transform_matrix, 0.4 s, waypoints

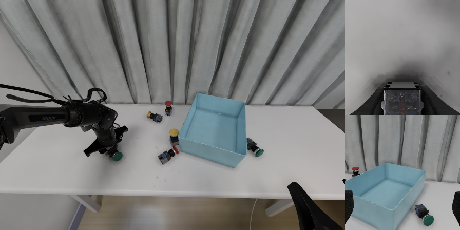R 183 -278 231, 100 10 -2, 10 -99 3, 101. L 415 242 18, 14 21 -97, 76 -65 -3, 34. Camera 88 -8 486, 75 0 -66, -1 -100 0
right matrix: 0.017 0.097 0.995 0.183 0.030 -0.995 0.097 -0.278 0.999 0.028 -0.019 0.231; gripper: 0.101
left matrix: 0.639 0.756 0.142 0.415 0.728 -0.654 0.207 0.242 0.250 -0.029 -0.968 0.018; gripper: 0.034

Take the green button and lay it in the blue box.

right matrix: 0.212 0.104 0.972 0.190 -0.175 -0.974 0.143 -0.268 0.962 -0.200 -0.188 0.229
left matrix: 0.650 0.753 0.100 0.402 0.744 -0.657 0.118 0.223 0.154 -0.002 -0.988 0.063; gripper: 0.000
